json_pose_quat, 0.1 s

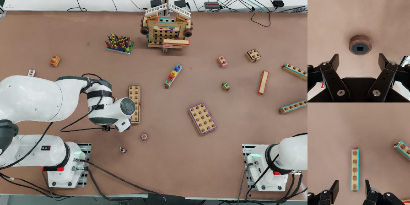R 512 -820 208, -8 -13 -99, -86 51 0, 51. L 190 337 57, 6 49 -87, -100 10 -1, 75. Camera -49 58 1044, 33 1 -95, 1 -100 -1
{"right": {"position": [0.512, -0.820, 0.208], "rotation": [0.069, 0.495, -0.865, 0.037], "gripper": 0.051}, "left": {"position": [0.190, 0.337, 0.057], "rotation": [0.193, -0.651, 0.715, 0.168], "gripper": 0.075}}

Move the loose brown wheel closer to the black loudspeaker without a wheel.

{"right": {"position": [0.513, -0.822, 0.207], "rotation": [0.072, 0.495, -0.865, 0.039]}, "left": {"position": [0.187, 0.336, 0.056], "rotation": [0.192, -0.650, 0.715, 0.171]}}
